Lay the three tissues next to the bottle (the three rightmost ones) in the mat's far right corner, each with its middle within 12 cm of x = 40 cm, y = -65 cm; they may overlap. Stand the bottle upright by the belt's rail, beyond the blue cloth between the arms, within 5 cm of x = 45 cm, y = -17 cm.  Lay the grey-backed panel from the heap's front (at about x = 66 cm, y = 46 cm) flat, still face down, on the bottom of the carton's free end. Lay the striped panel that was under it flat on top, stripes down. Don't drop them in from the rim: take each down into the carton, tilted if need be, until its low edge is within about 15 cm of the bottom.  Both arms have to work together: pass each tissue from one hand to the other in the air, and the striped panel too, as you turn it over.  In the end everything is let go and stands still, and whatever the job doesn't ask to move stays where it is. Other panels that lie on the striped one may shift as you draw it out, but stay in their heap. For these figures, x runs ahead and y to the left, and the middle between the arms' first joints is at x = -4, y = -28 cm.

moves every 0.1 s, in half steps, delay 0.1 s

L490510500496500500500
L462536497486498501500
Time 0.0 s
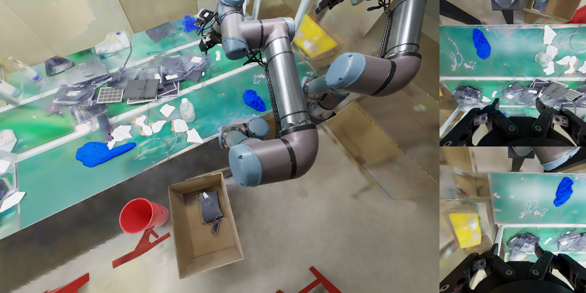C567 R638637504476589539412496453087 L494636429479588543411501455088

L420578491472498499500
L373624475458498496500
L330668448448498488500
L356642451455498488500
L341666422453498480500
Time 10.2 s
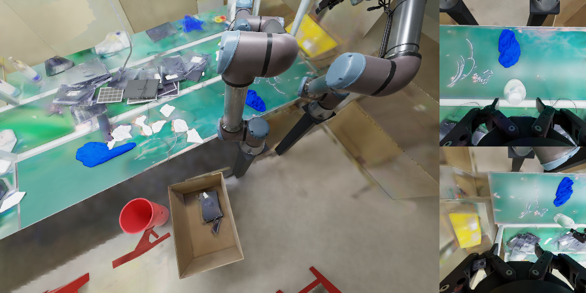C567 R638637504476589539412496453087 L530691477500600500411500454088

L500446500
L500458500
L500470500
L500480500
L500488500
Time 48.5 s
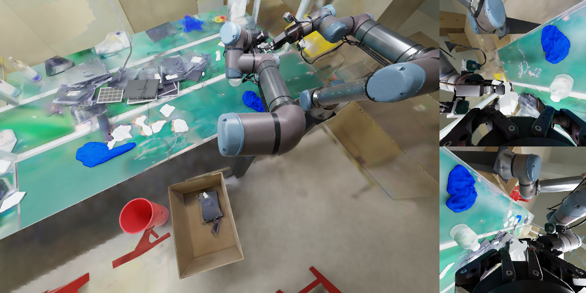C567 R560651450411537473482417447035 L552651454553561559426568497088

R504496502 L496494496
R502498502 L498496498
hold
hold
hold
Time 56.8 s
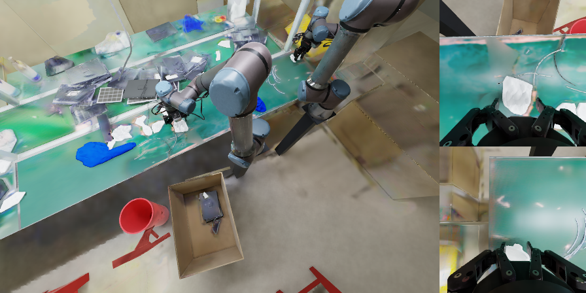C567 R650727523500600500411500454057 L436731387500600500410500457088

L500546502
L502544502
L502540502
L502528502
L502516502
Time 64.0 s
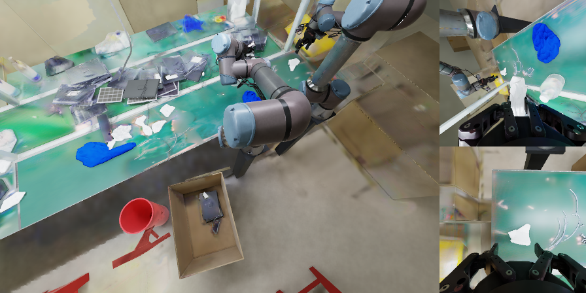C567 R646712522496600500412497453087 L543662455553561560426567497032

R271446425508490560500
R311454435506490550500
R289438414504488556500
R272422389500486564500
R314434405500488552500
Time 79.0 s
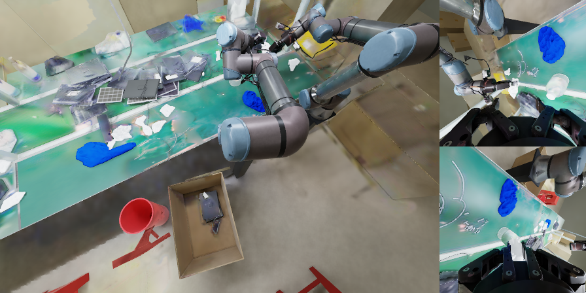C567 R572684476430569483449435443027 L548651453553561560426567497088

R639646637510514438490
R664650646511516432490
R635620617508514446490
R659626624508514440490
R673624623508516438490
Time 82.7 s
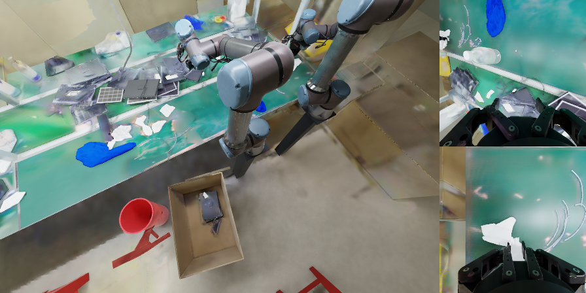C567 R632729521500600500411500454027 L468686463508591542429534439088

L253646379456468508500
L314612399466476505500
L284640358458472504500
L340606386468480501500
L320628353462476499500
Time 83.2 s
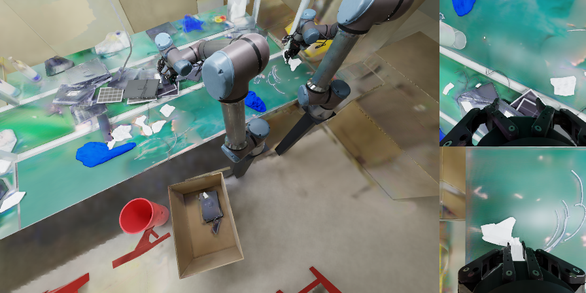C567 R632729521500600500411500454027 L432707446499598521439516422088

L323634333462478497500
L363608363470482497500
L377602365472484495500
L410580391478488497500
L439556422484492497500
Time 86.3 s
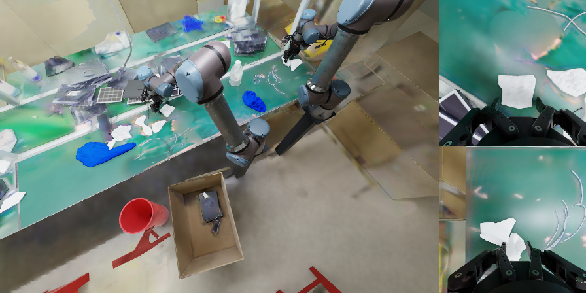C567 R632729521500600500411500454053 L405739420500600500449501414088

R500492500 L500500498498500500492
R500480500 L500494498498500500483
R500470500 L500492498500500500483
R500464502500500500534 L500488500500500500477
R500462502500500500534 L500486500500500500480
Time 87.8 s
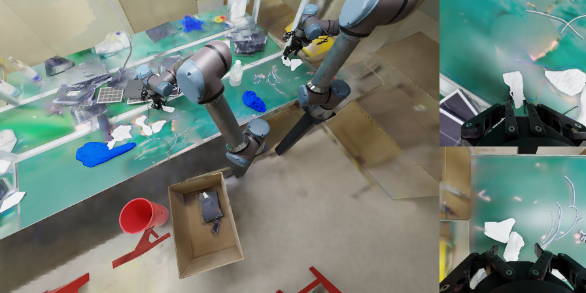C567 R632723521500600499411499454087 L405736419500600500449500414024

L500486500500500500477
L500486500500500500477
L500484500500500500477
L500484500
L500484500
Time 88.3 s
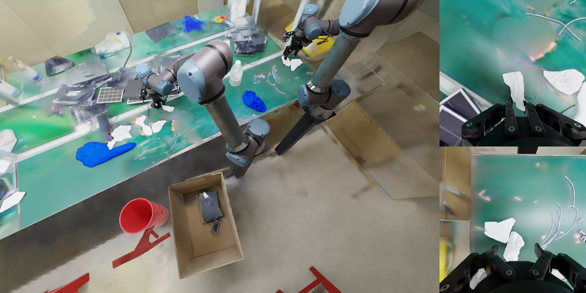C567 R632723521500600499411499454087 L405734419500600500449500414024

L500484500
R500488498 L500478500
R500476498 L500470500
R500464498 L500462500
R500456500 L500456500
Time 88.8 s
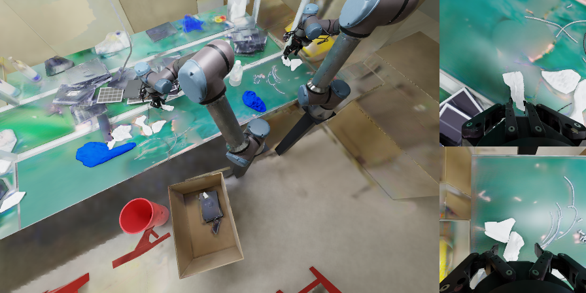C567 R632722521500600499411500454087 L405732419500600500449500414024

R500454500 L500454500
R500452500 L500452500
R500462500 L500462500
R500474500 L500474500
R500484500 L500484500
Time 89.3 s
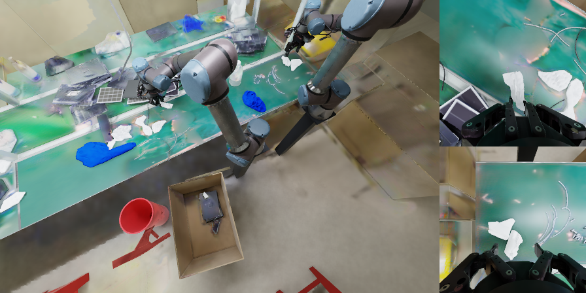C567 R632716521500600499411500454087 L405725419500600500449500414023

R500492500 L500490500
R500496500 L500494500
L500496500
hold
hold
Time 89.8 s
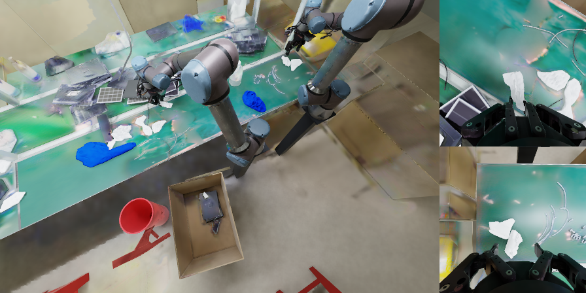C567 R632715521500600499411500454087 L405724419500600500449500414023

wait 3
L513490518504502502490
L553462566514508501490
L617422632528516503490
L704374698546528502490
L683388673542524500490
L645416627532520501490
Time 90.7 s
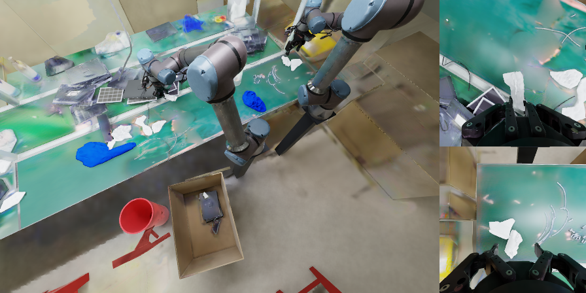C567 R632715521500600499411500454087 L420714436499599513442510419023

L704392642542528496490
L660416606532522497490
L759372638550536492490
L712398604540528492490
L804362610553542486490
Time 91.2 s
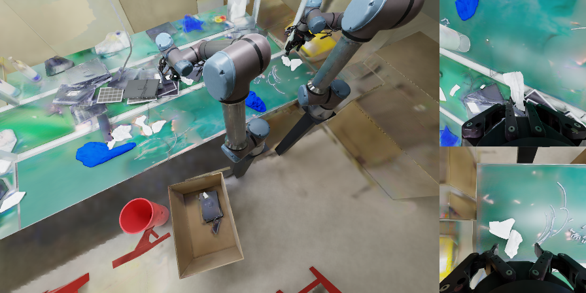C567 R632714521500600500411500454087 L449698456504594533432527431023

L741394577542534488490
L684422551532526491490
L750400536539536482490
L695424523532530487490
L780394505543544478490
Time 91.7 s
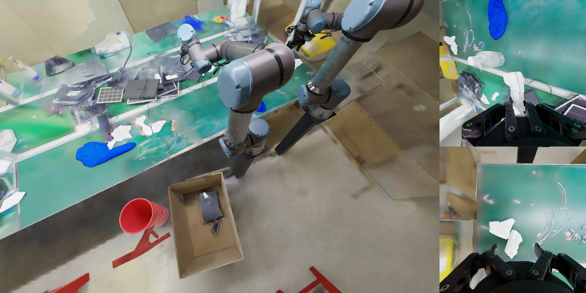C567 R632714521500600500411500454087 L480684466516586549425542449023

L722418495533536483490
L773402467539546476490
L707428468529536481490
L730424443533542477490
L717430430531544477490
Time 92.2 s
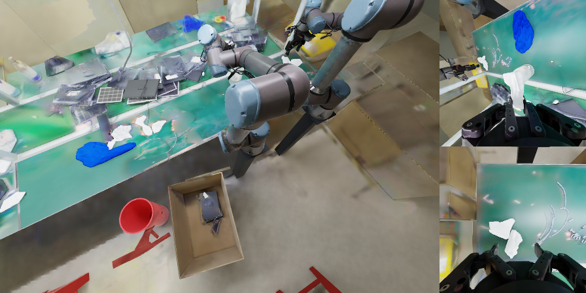C567 R632715521500600500411500454087 L517670465535573559422558475023

L685442431525538479490
L632460445517528483490
L581476463512518490490
L543490478506510494490
L522496489502504498490
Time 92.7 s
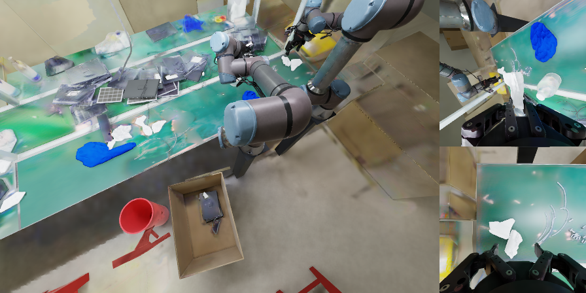C567 R632715521500600499411500454087 L542662456552561560426567496023

L510500496
L504500498
hold
hold
hold
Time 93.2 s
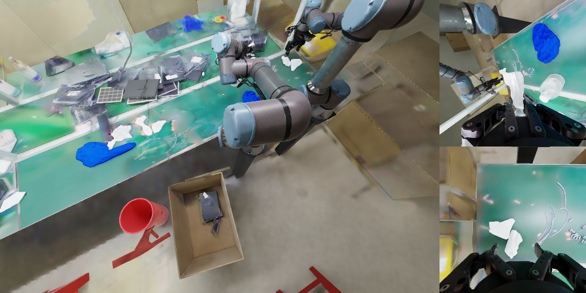C567 R632715521500600499411500454087 L543662455553561559426567496023

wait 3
R492498496500500502500
R469494487500498508500
R433486471501496520500
R392474450501492534500
R351460426500490546500
R316444401500488560500
R289426376497486570500
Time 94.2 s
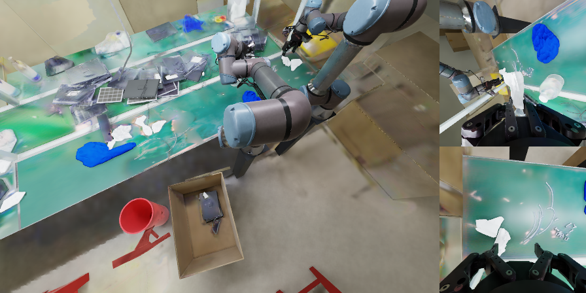C567 R620712515487599499413489452087 L543662456552561559426567496023

R332436398498488556500
R321420381496486562500
R315404363495484568500
R302380338491482576500
R343400366492484562500
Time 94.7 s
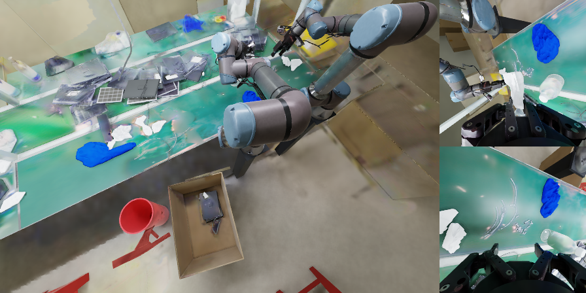C567 R589700496452588495427458446087 L543662456553561559426567497023

R346384352491484566500
R356374341489482568500
R361358327485480573500
R395386362488484558500
R409382361486484557500
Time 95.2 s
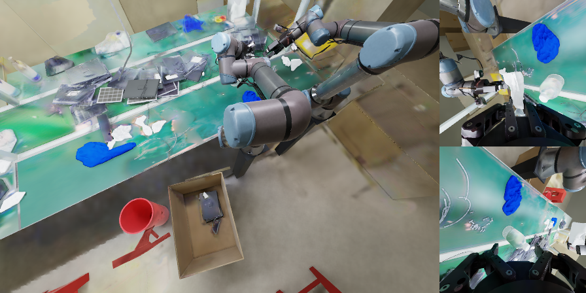C567 R568684475428568486450434444087 L543661456553561559426567497023

R423386369488486552500
R435388372488486551500
R448398386488488547500
R463420411489490536500
R478446441493492524500
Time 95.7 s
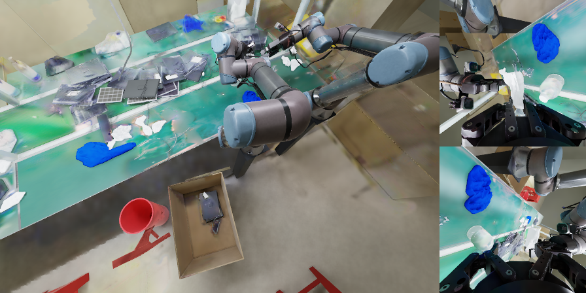C567 R556667456414545476474420446087 L543661456553561559426567497023

R489468464497496514500
R495482480498498506500
R498492490
R498496494
R498498498
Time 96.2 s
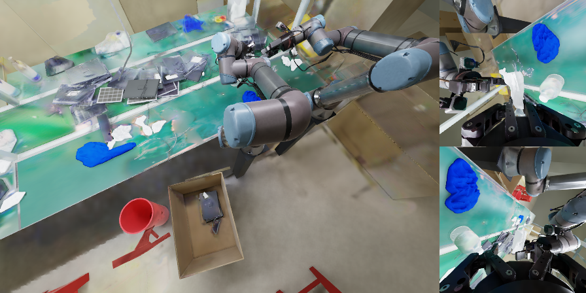C567 R554662450411537473481417447087 L543661456553561559426567497023

R500498498
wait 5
R498500500 L512498504
R496502500 L522496509
R494502500 L533494513
R494502498 L539490515
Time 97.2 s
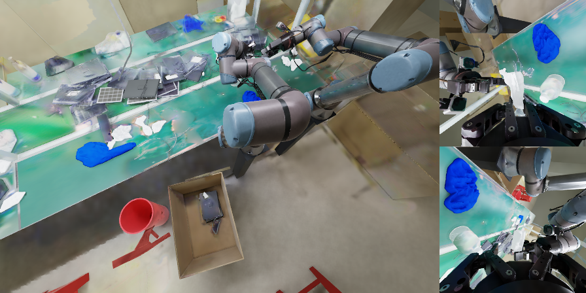C567 R554662449411537473481417447087 L544661456553561559426567496023

R494502498 L543490516
R494502496 L545488516
R492502496 L545488518
R492504496 L545488518
R494504498 L535490515
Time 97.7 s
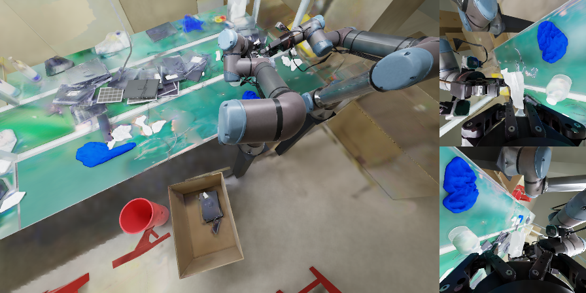C567 R553662449411537473481417447087 L550660458553561559426567496023

R496502498500500500460 L522492511
R498502500500500500460 L512494506
R498500500500500500460 L506496504
R498502500 L502496502
R500500500500500500460 L502496502
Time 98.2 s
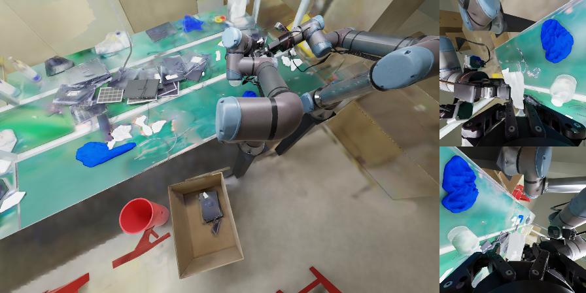C567 R553662449411537473481417447071 L554660460553561559426567496023

R500500500500500500460
R500500500500500500460
R500500500500500500460
R500500500500500500460
R500500500500500500466
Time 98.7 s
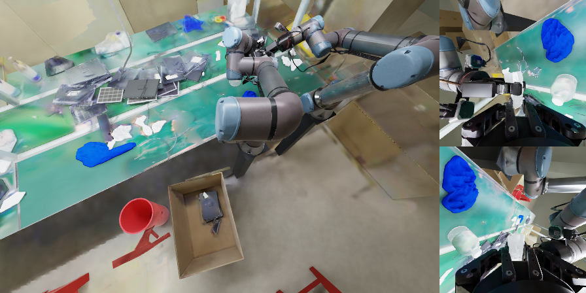C567 R553662449411537473481417447032 L554659460552561560426567497023

R500500500500500500468 L500502498500500500533
R500500500500500500469 L500502498500500500533
R500498500500500500469 L500502498500500500533
L500502498500502500533
L494496492500502500528
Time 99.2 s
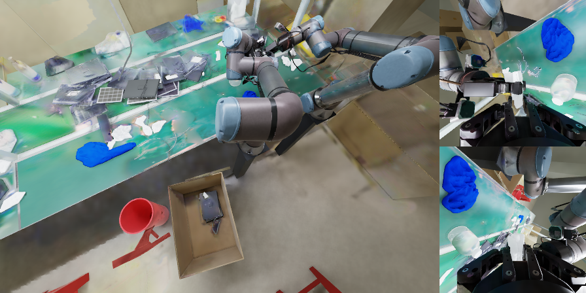C567 R553662449411537473481417447030 L554659460552561560426567497036

L487490486500502500513
L483484481
L481478479
L481478479
L481478479
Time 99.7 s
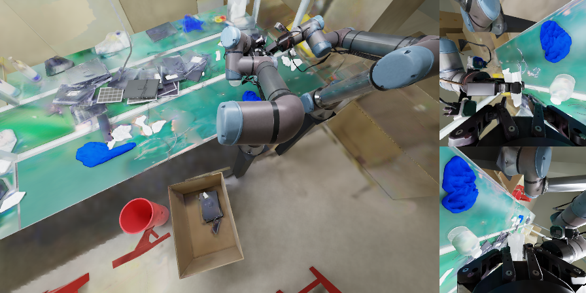C567 R553662449411537473481417447029 L552657458553561559426567497056

L481480481
L483480483
L485482485
L487484486
L490488490
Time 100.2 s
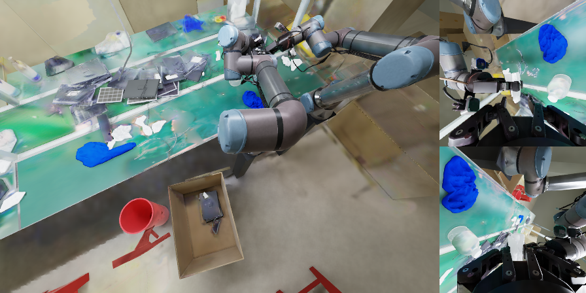C567 R553662449411537473481417447029 L550654455553561559426567497056

L490488490500498500474
R502500500 L490490490500498500474
R502498500 L492490492500500500474
R504498502 L492490492
R504496502 L492492492500500500485
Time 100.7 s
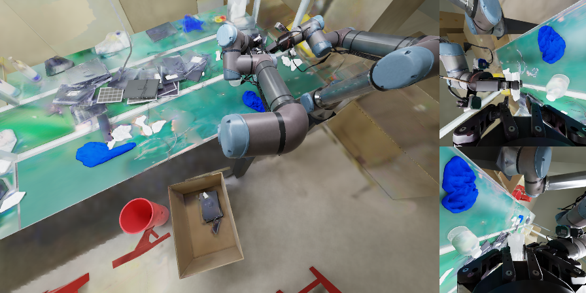C567 R553662449411537473481417447029 L548653453553561559426567497031

R504496504 L494492492
R502496502 L494492494
R502496502 L494492494
R502496502 L494492494
R502496502 L494494494
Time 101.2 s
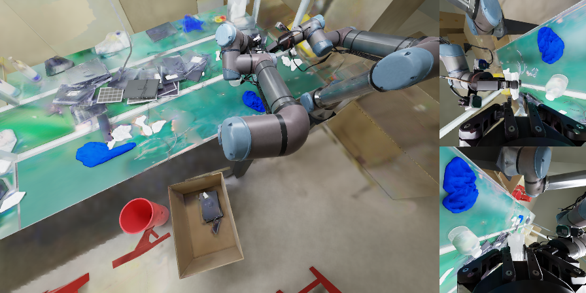C567 R553661449411537473481417447029 L547652452553561559426567497030

R502496502 L494494494
R502498502 L496494496
R502498502 L496494496
L496494496
R502498502 L496494496
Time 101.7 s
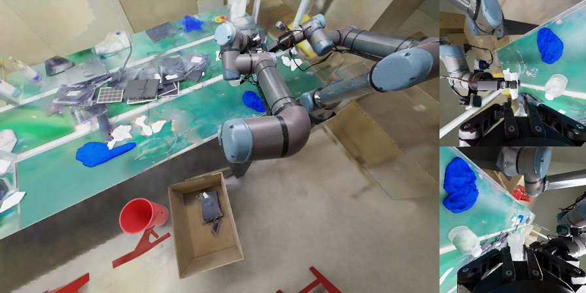C567 R554661449411537473481417447029 L547651452553561559426567497030

L494494494
R502498502 L494494496
L496496496
L498496498
hold
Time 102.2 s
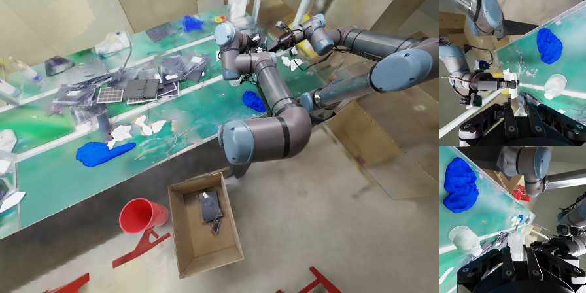C567 R554661450411537473481417447029 L546650451553561559426567497030

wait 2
R502506504
R509526520502502492490
R520558543505506482490
R535596571509510468490
R556632600512512453490
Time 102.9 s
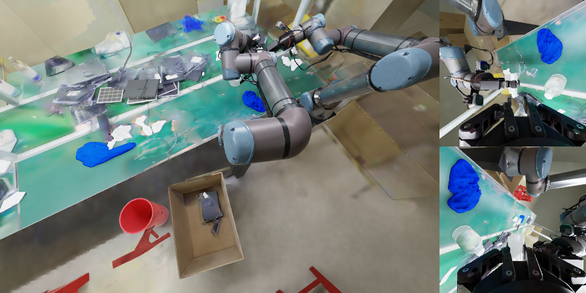C567 R555663452412540475478418447029 L546650451553561559426567497030

R581664623516516441490
R610688644515518431490
R594652614512516446490
R619660622512516440490
R643668627513518433490
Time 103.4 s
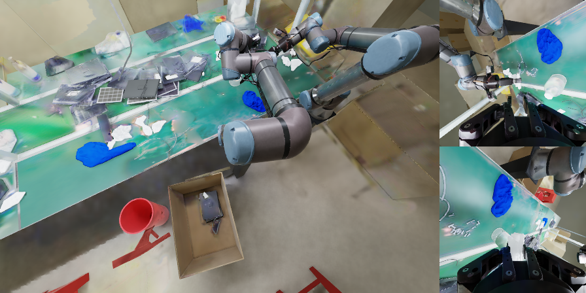C567 R568688471427567486450434444029 L546650451553561559426567497030

R620634601510514446490
R648644610510516438490
R672646611509516432490
R703652616509518424490
R668618590506514438490
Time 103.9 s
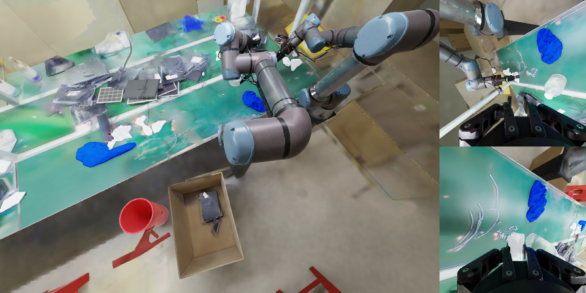C567 R590711488452588495427457446029 L546650451553561559426567497030

R677610585504514438490
R681598575504512438490
R687592569502512438490
R680580561502512440490
R658564548500510450490
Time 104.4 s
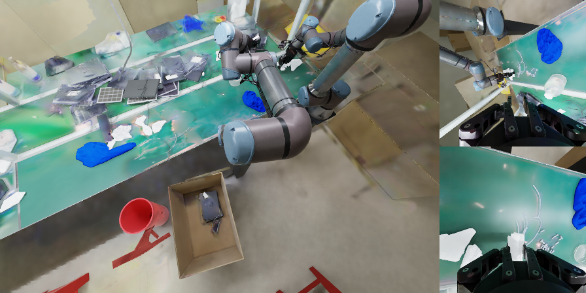C567 R614725499480598499415482450029 L546650451553561559426567497030

R619546533501508462490
R579528521499506476490
R545516512499502486490
R524510505500502492490
R512506504
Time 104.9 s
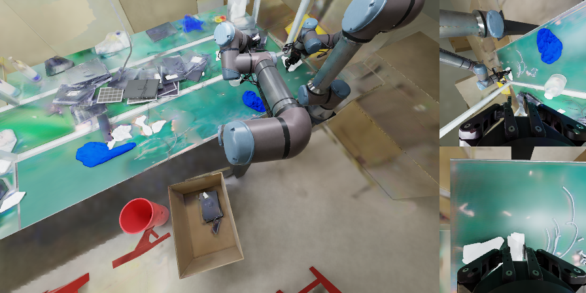C567 R631732504499600500411499454029 L546650451553561559426567497030

R506504502
hold
hold
hold
hold
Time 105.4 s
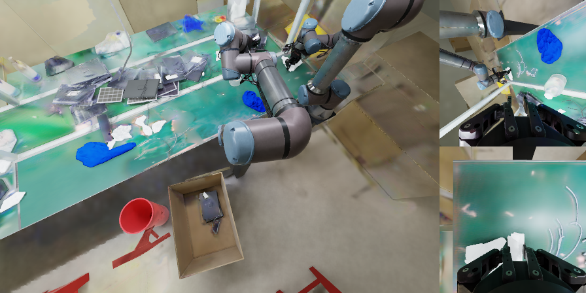C567 R632733505500600500411500454029 L546650451553561559426567497030

hold
L492500504
L475498517502498504500
L445498536502498512500
L408496560505496520500
L365498581505494528500
L318504597505492536500
L270512605506492542500
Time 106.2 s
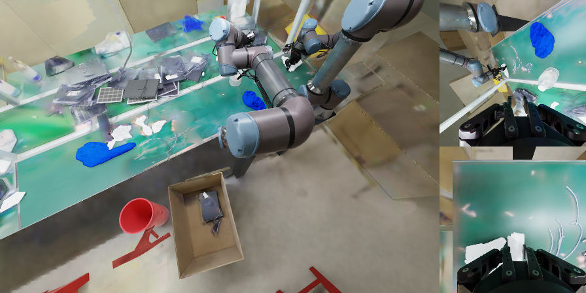C567 R632733505500600500411500454029 L536650457547563561421562497030

L309512583503494534500
L275522579501494536500
L238536570498494540500
L284532550497496532500
L237548540495496536500
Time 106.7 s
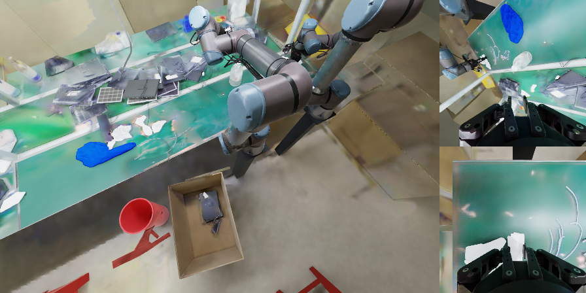C567 R632733504500600500411500454029 L504652471532570564411545495030

L303540524495498526500
L252558512493498532500
L205578491489500536500
L255568487491500530500
L216588463487502533500
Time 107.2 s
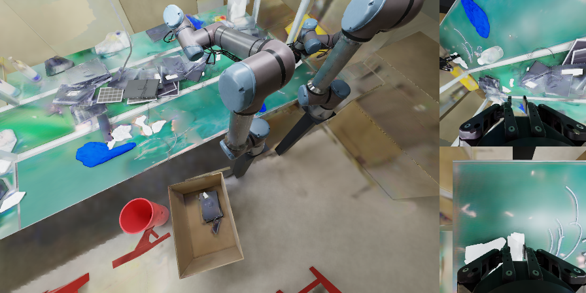C567 R632733504500600500411500454029 L463661474517577561404527492030

L290568464491502522500
L253588439487502525500
L314568447491502518500
L277590421487504521500
L256608393485504523500
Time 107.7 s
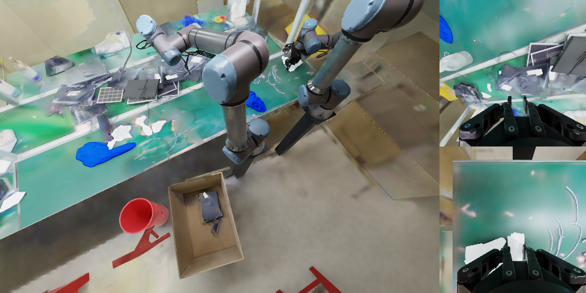C567 R632733504500600500411500454029 L429673468508582557401515492030

L300590408487504519500
L292602388487504519500
L301604376487506517500
L346584400488504512500
L354584396488504510500
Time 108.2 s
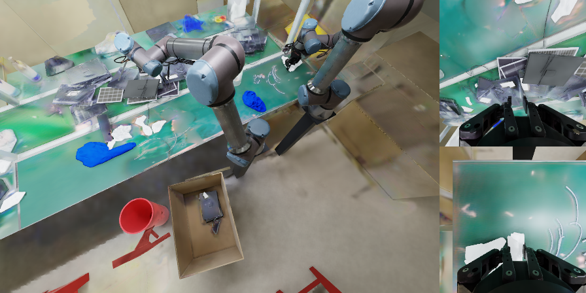C567 R632733504500600500411500454029 L400686454501586551400505494030

L378574405490504508500
L403560422492504506500
L434542443494502504500
L459526466
L477514481
